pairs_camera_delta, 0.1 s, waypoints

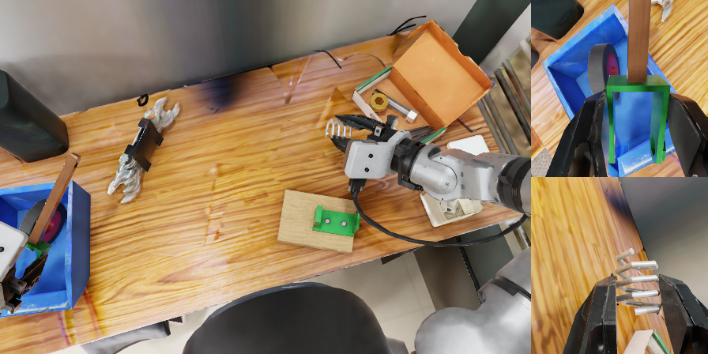R 112 -73 656, -71 -40 57, 14 -88 -44, 29. L -308 98 560, 7 -33 94, 88 47 10, 38. Camera 698, 0 -31 -95

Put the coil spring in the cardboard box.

R: position x=+9 y=-3 z=+2 rotation rx=-2.6 ry=+0.2 rz=+2.2 grip=-29 | L: position x=-13 y=+7 z=-3 rotation rx=+1.0 ry=-0.3 rz=-2.2 grip=-38
